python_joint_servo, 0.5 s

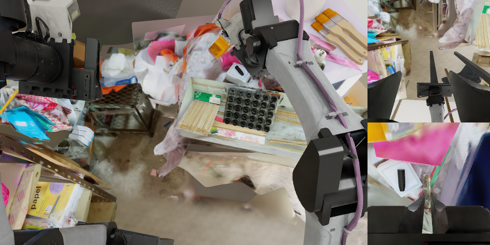R joints 21 125 115 -51 8 -27, 492 -80 123, 50 5 -87, 63 -70 33, 10. L joints 12 85 111 -87 5 10, 272 280 310, 49 2 -87, 2 -100 -1, 87. Camera 58 0 716, 39 14 -91, 17 -98 -8
right.servo_j([0.365, 2.180, 2.015, -0.894, 0.134, -0.471])
right.gripper.move(0.010)
left.servo_j([0.213, 1.477, 1.943, -1.526, 0.082, 0.174])
left.gripper.move(0.087)

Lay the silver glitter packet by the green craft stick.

right.servo_j([0.346, 2.211, 2.011, -0.891, 0.137, -0.480])
right.gripper.move(0.003)
